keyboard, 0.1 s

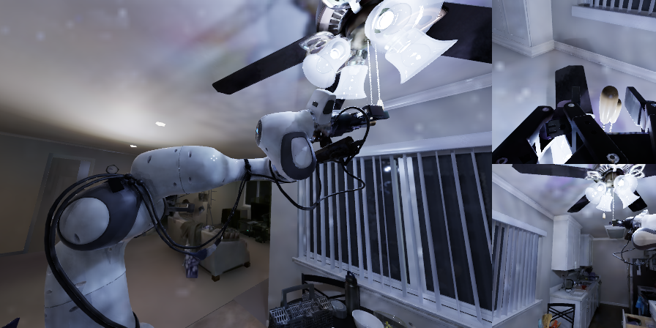R 357 -217 417, 97 -21 11, -11 1 99, 48. Camera 867, -1 -16 99, 100 -6 0

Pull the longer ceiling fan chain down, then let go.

-
